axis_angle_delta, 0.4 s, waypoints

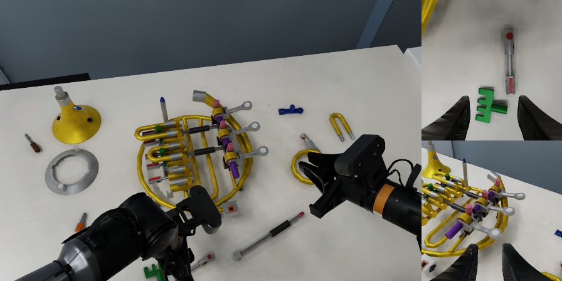R 267 -191 198, 77 49 -42, 54 -84 1, 21. L 185 70 93, 4 -10 -99, -94 -33 0, 42. Camera -5 37 736, 54 -9 -83, -17 -99 0

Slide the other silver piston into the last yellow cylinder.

right position: 0.0 0.0 0.0; rotation: -0.84 -0.53 -0.11 0.1; gripper: 2.1
left position: -2.6 -0.1 -2.4; rotation: -0.29 -0.16 0.94 3.6; gripper: 4.3
